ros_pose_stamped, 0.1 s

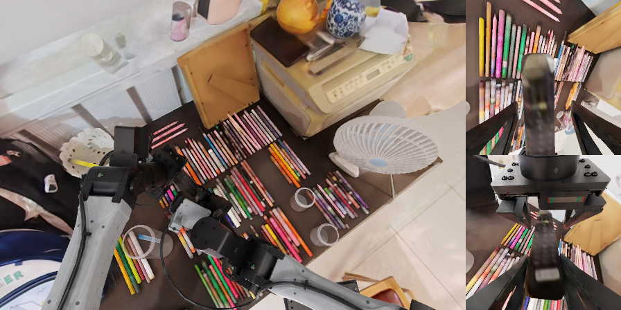R 295 73 189, 79 42 -44, 60 -66 44, 43. L 370 118 176, 34 -32 -88, 57 -68 46, 74. Camera 144 -2 793, 38 -5 -93, -14 -99 0
right_pose: {position: {x: 0.2953, y: 0.0730, z: 0.1891}, orientation: {x: 0.744, y: 0.410, z: 0.528, w: 0.007}}
right_gripper: {position: 0.0425}
left_pose: {position: {x: 0.3698, y: 0.1179, z: 0.1757}, orientation: {x: 0.909, y: 0.340, z: 0.107, w: 0.215}}
left_gripper: {position: 0.0741}

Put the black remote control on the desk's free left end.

right_pose: {position: {x: 0.2953, y: 0.0730, z: 0.1890}, orientation: {x: 0.744, y: 0.410, z: 0.528, w: 0.007}}
right_gripper: {position: 0.0313}
left_pose: {position: {x: 0.3685, y: 0.1206, z: 0.1673}, orientation: {x: 0.910, y: 0.343, z: 0.108, w: 0.207}}
left_gripper: {position: 0.0750}
